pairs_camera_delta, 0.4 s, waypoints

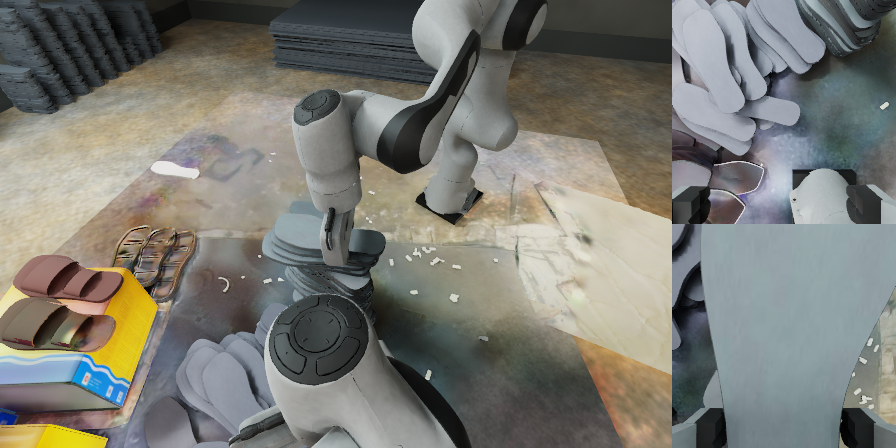R 22 27 625, 17 67 72, 16 -74 65, 62. L -12 269 416, 0 69 72, 93 -27 26, 78. Camera 832, 0 -67 -74

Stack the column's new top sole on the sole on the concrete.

R: position x=+0 y=-20 z=-21 rotation rx=+0.1 ry=+0.1 rz=+0.0 grip=-17 | L: position x=+0 y=+0 z=+0
